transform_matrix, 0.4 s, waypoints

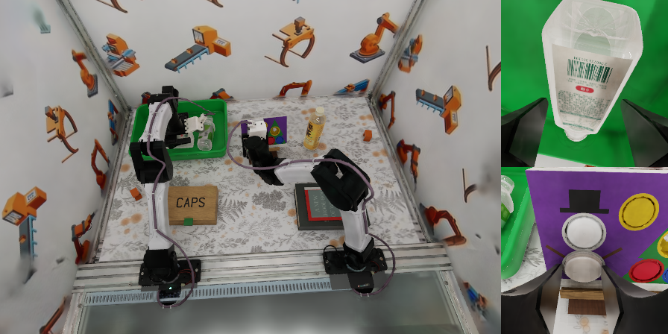R 443 4 102, 96 10 -28, 10 -99 -1, 43. L 528 338 50, 18 2 -98, -98 -11 -18, 81. Camera -193 27 950, 52 -1 -85, -5 -100 -2
right matrix: 0.275 0.103 0.956 0.443 0.020 -0.995 0.102 0.004 0.961 -0.009 -0.275 0.102; gripper: 0.043
left matrix: 0.107 -0.979 0.176 0.528 -0.994 -0.106 0.015 0.338 0.004 -0.176 -0.984 0.050; gripper: 0.081

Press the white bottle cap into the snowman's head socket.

right matrix: 0.273 0.096 0.957 0.436 0.024 -0.995 0.093 0.003 0.962 -0.002 -0.274 0.105; gripper: 0.054
left matrix: 0.107 -0.979 0.175 0.528 -0.994 -0.106 0.015 0.338 0.004 -0.176 -0.984 0.049; gripper: 0.082
